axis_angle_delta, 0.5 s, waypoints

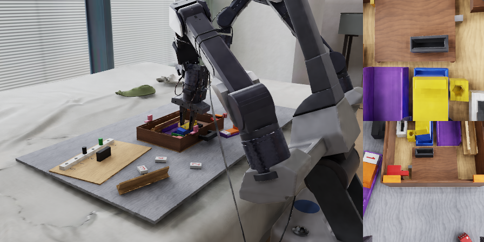R 343 -158 130, -2 20 -98, 100 -3 -2, 94. L 340 36 55, 17 -4 -98, -98 0 -17, 26. Camera -256 941 436, 54 -78 -32, -82 -57 0

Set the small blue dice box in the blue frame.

right position: 0.1 0.0 0.0; rotation: 0.78 -0.63 0.03 0.6; gripper: 9.5
left position: 0.1 0.1 -0.4; rotation: 0.32 0.95 -0.03 8.3; gripper: 0.0
